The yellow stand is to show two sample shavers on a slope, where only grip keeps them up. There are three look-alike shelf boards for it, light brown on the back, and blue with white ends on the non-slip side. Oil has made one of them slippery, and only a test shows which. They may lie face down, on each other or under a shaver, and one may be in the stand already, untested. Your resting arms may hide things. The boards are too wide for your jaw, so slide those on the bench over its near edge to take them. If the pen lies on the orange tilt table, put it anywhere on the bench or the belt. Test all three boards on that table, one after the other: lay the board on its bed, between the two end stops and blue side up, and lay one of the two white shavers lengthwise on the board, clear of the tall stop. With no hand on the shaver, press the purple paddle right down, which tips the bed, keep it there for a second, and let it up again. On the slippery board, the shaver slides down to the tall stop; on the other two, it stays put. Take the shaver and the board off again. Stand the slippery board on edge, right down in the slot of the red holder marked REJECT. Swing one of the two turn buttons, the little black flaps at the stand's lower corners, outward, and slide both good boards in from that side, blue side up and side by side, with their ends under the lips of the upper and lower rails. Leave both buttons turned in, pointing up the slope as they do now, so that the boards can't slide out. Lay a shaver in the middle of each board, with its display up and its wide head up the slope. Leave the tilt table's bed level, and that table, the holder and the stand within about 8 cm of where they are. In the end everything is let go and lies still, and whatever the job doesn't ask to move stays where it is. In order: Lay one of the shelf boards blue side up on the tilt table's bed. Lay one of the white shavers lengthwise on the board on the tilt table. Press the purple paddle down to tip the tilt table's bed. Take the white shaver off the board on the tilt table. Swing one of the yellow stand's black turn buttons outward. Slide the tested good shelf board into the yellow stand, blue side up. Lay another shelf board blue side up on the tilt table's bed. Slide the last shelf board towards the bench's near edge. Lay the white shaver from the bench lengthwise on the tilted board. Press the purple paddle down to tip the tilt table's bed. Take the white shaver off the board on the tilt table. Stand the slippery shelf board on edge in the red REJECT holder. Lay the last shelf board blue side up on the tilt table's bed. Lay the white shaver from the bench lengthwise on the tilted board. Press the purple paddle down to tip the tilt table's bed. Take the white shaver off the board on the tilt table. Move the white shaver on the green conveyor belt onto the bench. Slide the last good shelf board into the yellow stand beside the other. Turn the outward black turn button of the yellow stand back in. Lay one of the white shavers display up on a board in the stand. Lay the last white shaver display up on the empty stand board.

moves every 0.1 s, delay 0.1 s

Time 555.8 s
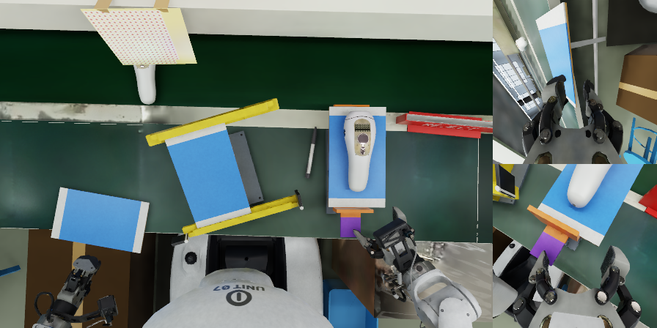C588 R577723225461564567587500550103e584645114 L395735192524565572483576437030e365621171

R501518500
R501518501e507506506
R501518502e507506506
R500518502
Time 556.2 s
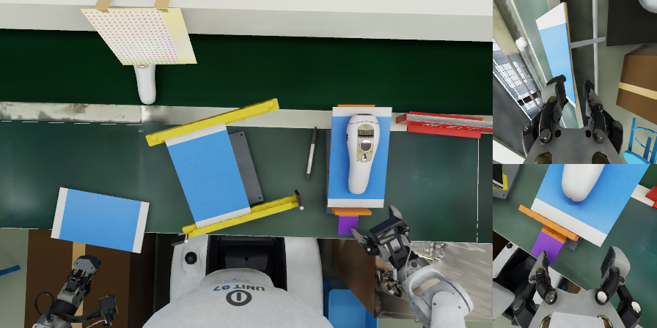C588 R577729226461564567587501550104e586648116 L395735192524565572483576437030e365621171

R500518502
R501516502
R501513502
R501508501
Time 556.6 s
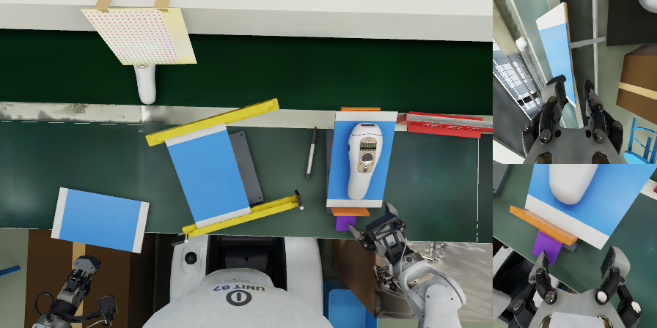C588 R577735227461564567587501550104e587651118 L395735192524565572483576437030e365621171

R501504500
R501503499
R501503499
R500502499
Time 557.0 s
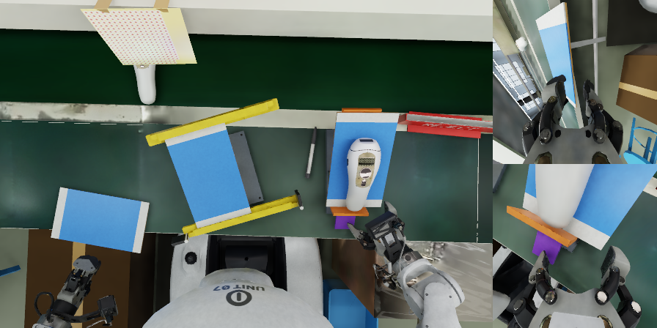C588 R577736227461564567587501550104e587652118 L395735192524565572483576437030e365621171

R500502499
R500502499
R500502499
R500502499
R500502499
R500502499
R500502499
